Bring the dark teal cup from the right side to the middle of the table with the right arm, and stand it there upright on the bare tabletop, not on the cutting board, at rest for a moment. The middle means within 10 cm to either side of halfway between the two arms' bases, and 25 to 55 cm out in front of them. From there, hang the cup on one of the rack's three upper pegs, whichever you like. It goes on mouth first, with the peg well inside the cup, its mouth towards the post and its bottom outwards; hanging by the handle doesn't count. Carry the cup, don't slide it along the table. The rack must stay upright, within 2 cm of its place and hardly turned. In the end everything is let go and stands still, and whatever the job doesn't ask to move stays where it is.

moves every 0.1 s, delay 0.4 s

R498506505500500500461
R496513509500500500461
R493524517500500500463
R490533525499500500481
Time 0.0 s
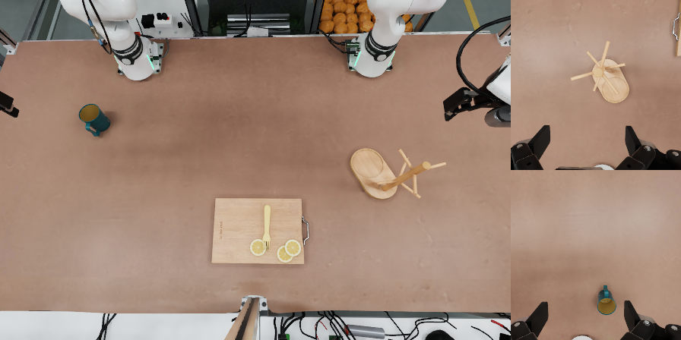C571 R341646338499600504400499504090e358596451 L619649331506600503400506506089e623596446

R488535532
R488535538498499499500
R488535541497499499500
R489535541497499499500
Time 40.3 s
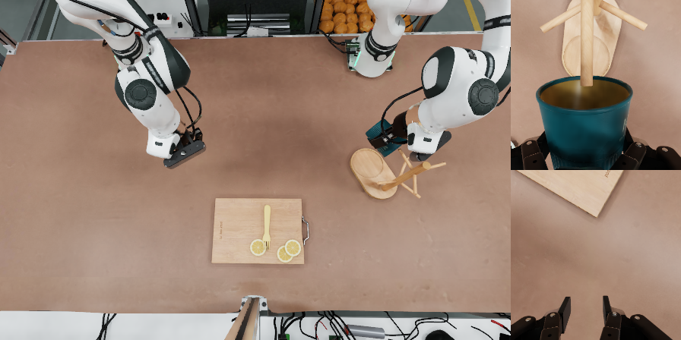C571 R439716342506600502413506451042e376603433 L595707349483596522420500440078e621596444

hold
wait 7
L503500499
L504500496
L509501490
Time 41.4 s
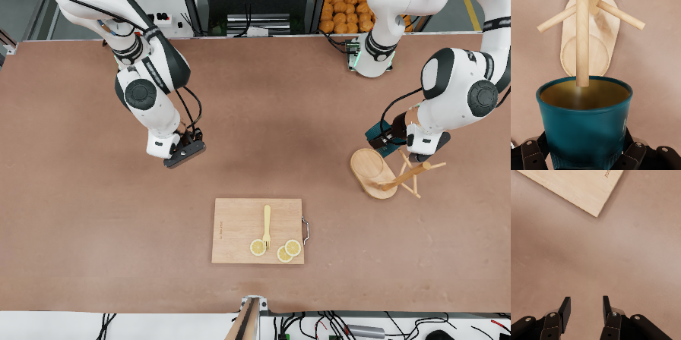C571 R439716342506600502413506451042e376603433 L594707349483596523420500440078e621596443

L512502484
L515505478
L517507475501501500490
L514508480
L514509480
L513509482
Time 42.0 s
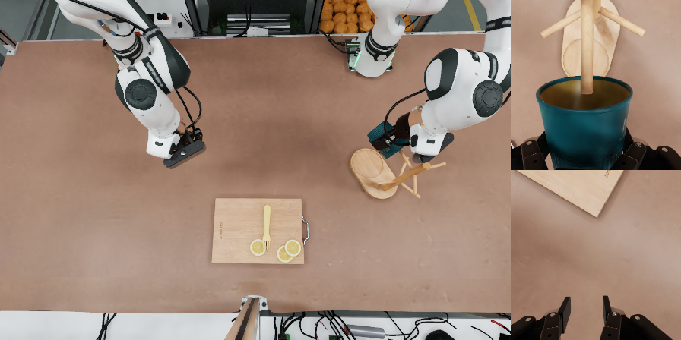C571 R439716342506600502413506451042e376603433 L596706347482596521421499439078e622597442

L512507484
L512507485
L511506487
L511506488
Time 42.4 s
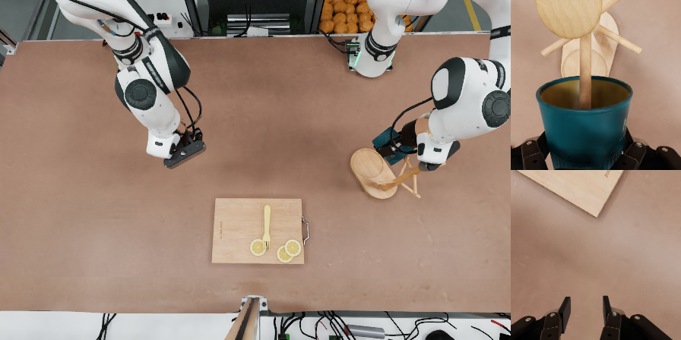C571 R439716342506600502413506451042e376603433 L600708342482596522420499439078e622598438

L510506490
L510506490
L510506490
L509506492
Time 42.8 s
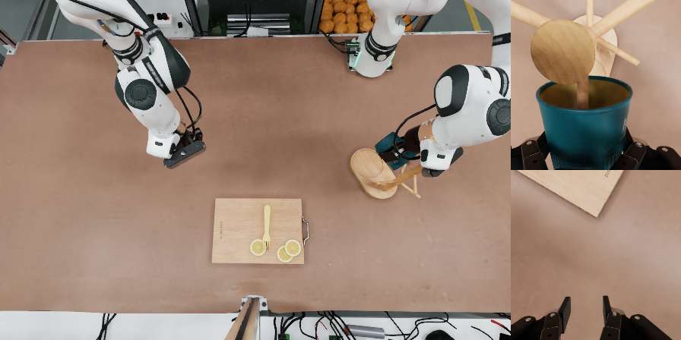C571 R439716342506600502413506451042e376603433 L601709339482596522420499439078e622599434

L509505493
L508505494
L507504495
L507504495
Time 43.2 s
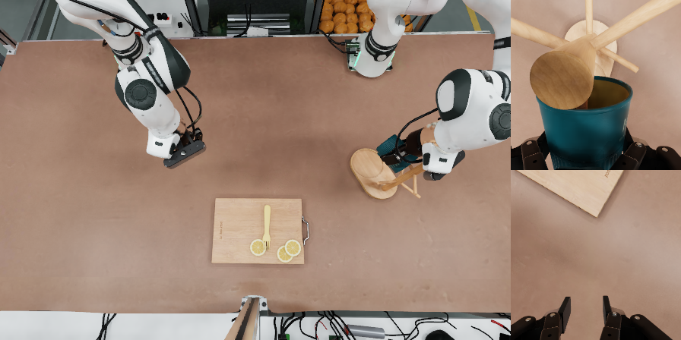C571 R439716342506600502413506451042e376603433 L603710337482596522420499439078e622600433

L506503496
L506503496
L506503497
L506503497
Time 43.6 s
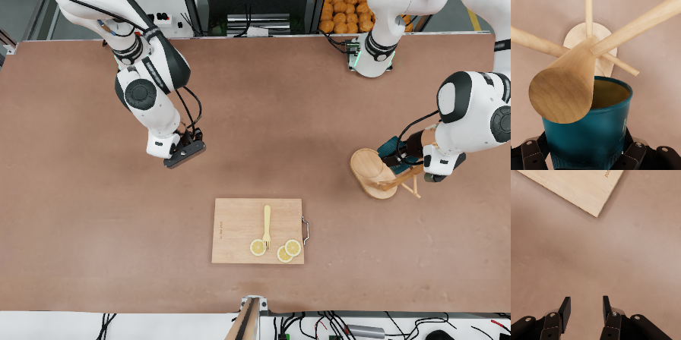C571 R439716342506600502413506451042e376603433 L603711336482596522420499439078e622601432

L506503497
L504503498
L502502499
hold
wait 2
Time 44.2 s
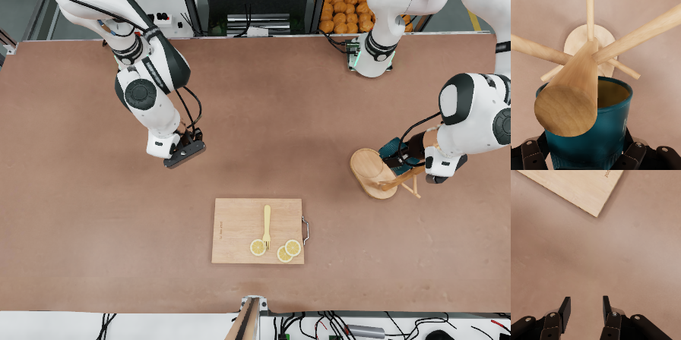C571 R439716342506600502413506451042e376603433 L604711335482596523420499440078e622601431

hold
hold
hold
hold
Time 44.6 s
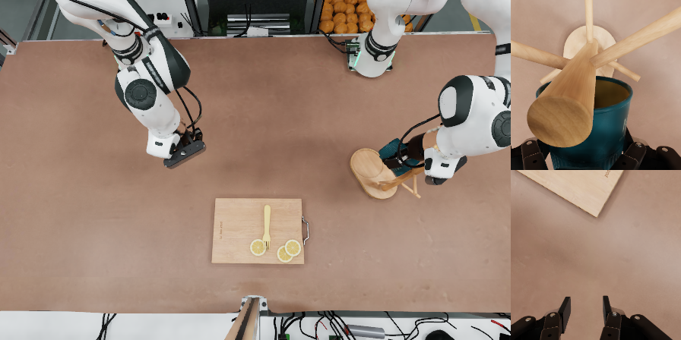C571 R439716342506600502413506451042e376603433 L604712335483596523420500440078e622601430

hold
L500499501500500500514
L500499501500500500511
L500499501500500500511
L500499501500500500506
hold
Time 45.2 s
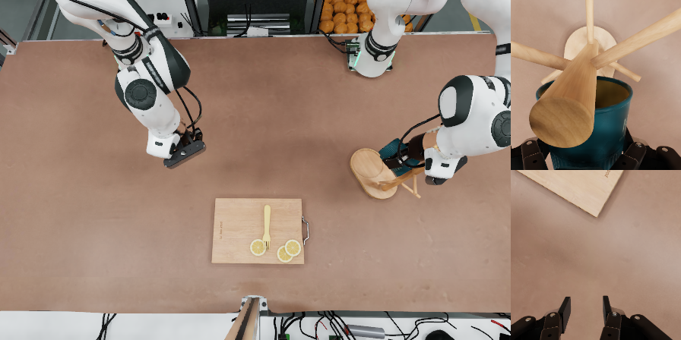C571 R439716342506600502413506451042e376603433 L605712335483596523420500440078e622601430

hold
hold
hold
hold
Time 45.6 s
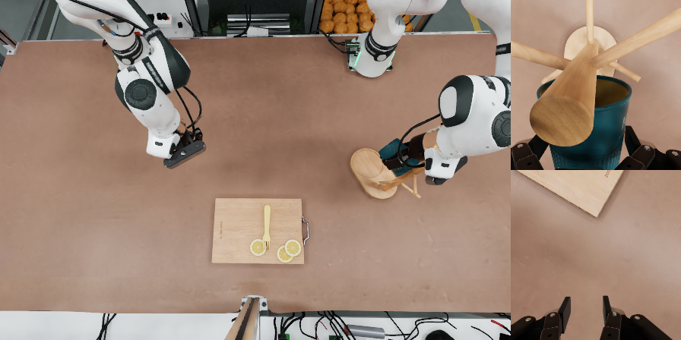C571 R439716342506600502413506451042e376603433 L605711335483596523420500440089e622601430

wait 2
L499494501
L499489502
L498475503
L497463504
L496454504
L495450504
L496460503
L496471501
L497486499
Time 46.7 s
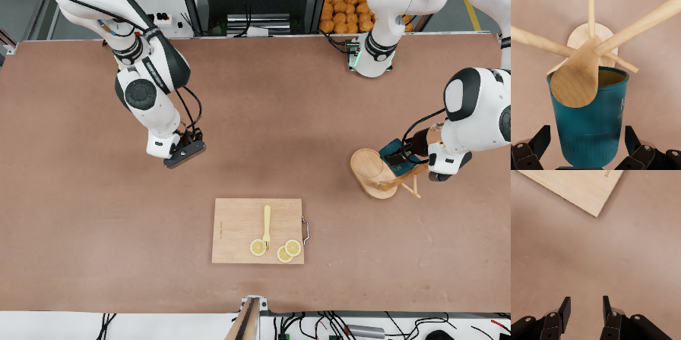C571 R439716342506600502413506451042e376603433 L604703337483596524419500441089e622600434

L497497498
L498502497
L498503497
L498503496
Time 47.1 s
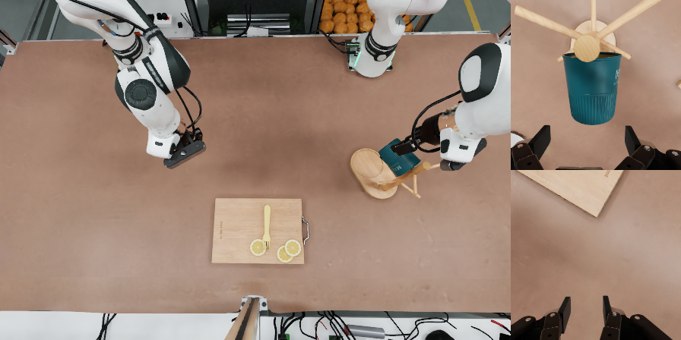C571 R439716342506600502413506451042e376603433 L603691338483596523419499441089e623598438

L498503496
L498503496
L498503496
L499503496
L499503496
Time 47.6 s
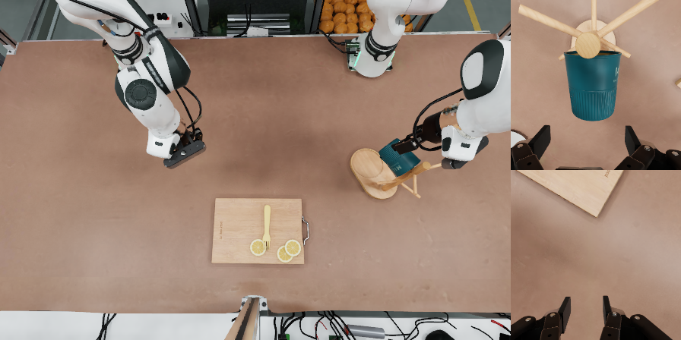C571 R439716342506600502413506451042e376603433 L603690339483596523420500441089e623598439

L499502497
L499501498
hold
hold
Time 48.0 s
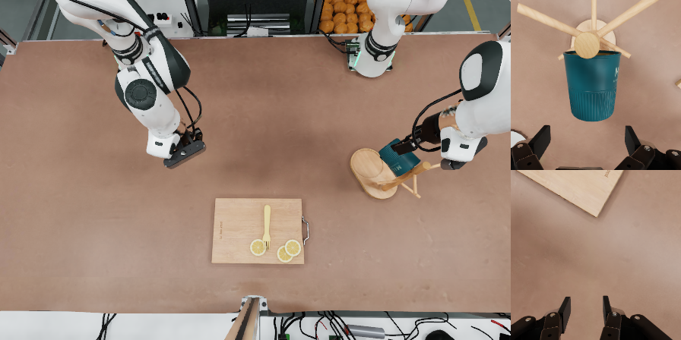C571 R439716342506600502413506451042e376603433 L603691338483596523420500440089e623598438

hold
hold
hold
hold
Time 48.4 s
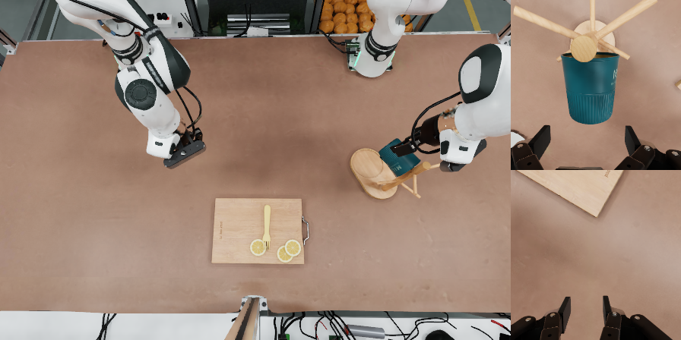C571 R439716342506600502413506451042e376603433 L603692337483596523420500440089e622598437

hold
hold
hold
hold
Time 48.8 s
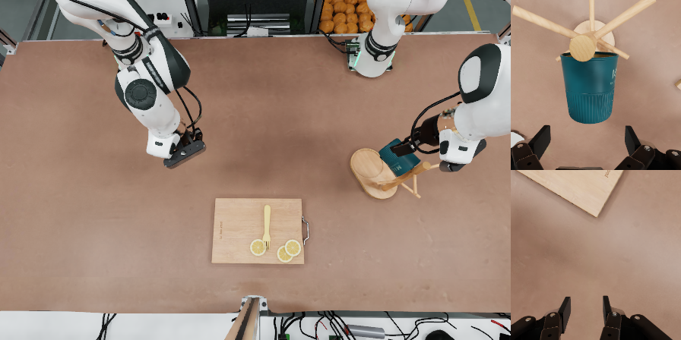C571 R439716342506600502413506451042e376603433 L603691337483596523420500441089e622598437

hold
hold
hold
hold
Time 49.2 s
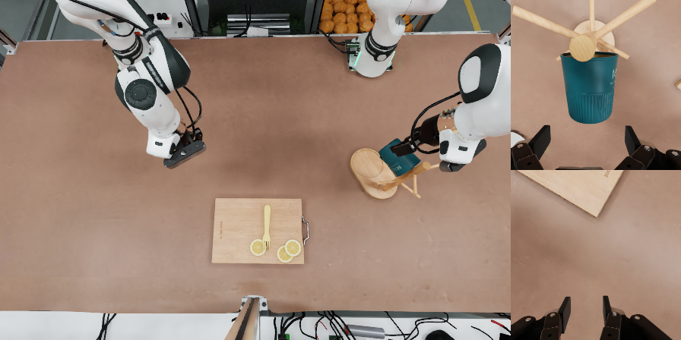C571 R439716342506600502413506451042e376603433 L603691337483596523420500441089e622598437

hold
hold
